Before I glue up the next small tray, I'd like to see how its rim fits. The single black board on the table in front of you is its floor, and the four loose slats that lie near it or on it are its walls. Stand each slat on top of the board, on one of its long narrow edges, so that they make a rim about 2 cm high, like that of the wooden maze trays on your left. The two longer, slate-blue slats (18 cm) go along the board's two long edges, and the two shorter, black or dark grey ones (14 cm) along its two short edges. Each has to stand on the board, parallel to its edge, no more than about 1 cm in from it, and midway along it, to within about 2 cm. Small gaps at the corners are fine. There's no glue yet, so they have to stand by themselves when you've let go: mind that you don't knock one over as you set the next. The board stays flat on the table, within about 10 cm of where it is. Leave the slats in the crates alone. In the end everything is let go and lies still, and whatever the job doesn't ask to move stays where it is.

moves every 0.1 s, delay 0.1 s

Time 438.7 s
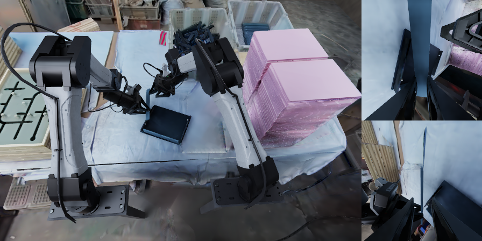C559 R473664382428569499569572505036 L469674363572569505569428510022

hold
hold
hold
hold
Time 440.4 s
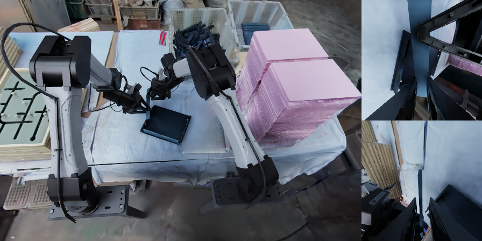C559 R467669381427568498568573503019 L469673364573569505568427509021

R498500499500500500495
hold
hold
hold
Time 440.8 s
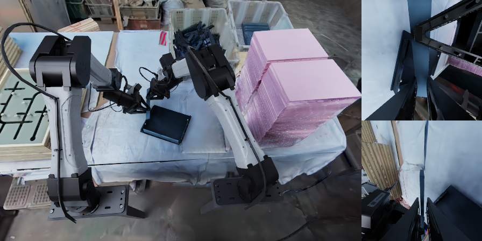C559 R466669381427568498568573503017 L469673364573569505568427509021

R501499500500500500483
R501499500500500500483
R501499500500500500495
R501499500500500500495
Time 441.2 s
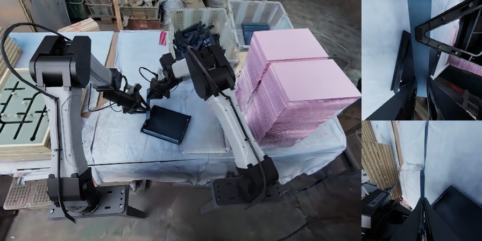C559 R466669381427568498568573504005 L469673364573569505568427509022

R501499500500500500495
R501499500 L500500500500500500534
R501499500 L500500500500500500534
L499500500500500500524
hold
L496497500
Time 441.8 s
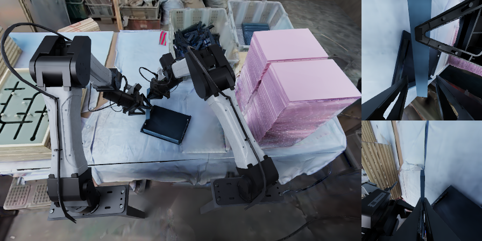C559 R466669381427568498568573504005 L469673364573569505568427509054

L493495499
R502500498500498499495 L483488499
R503500496501496497495 L474481500
R508500492503491494495 L464476504503498500500
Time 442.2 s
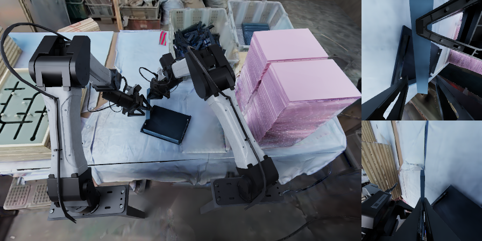C559 R468671379429570495570571503005 L465673360573569501568428513054

R511498493506486492495 L460471508506499500500
R513495495509481491495 L468472510508500501500
R512492499513478491495 L475474512510501501500
R513495499514476491495 L486478511508501501500
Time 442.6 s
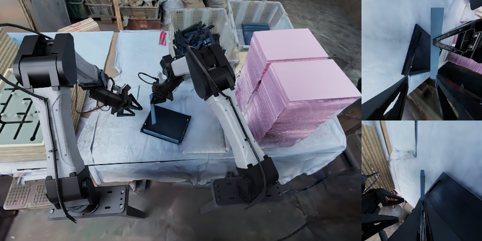C559 R472671374439578485577563515005 L457669360573568502567427513054

R515498497514476490495 L491482509507501501500
R515498497514475489495 L493484509506500501500
R515499495513475489495 L494484509505499501500
R513497497513474489495 L494484509505499501500
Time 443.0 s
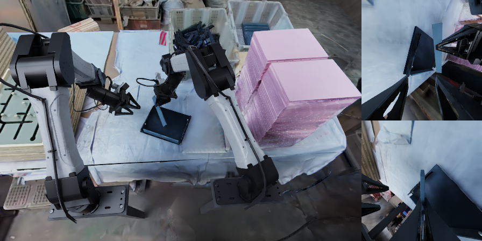C559 R478672369454586478578551535005 L456669360573568502567427511054

R512496498513474489495 L494484509505499501500
R509494505515474490495 L494487507504499501500
R507494509516475491495 L496492504
R505493513517475492495 L498498501
